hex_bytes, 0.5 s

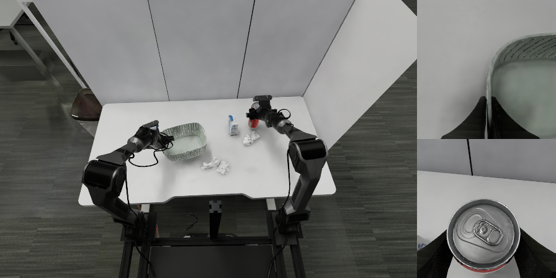R 233 870 690, -13 65 75, 99 0 17, 57. L -227 902 509, 4 94 33, 96 -13 26, 3. Camera 1007, -1 86 52, 100 1 0

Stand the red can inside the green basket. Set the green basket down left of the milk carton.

8108167FB7EF7FF808D6980D7FF7F28117FE7F6FFF
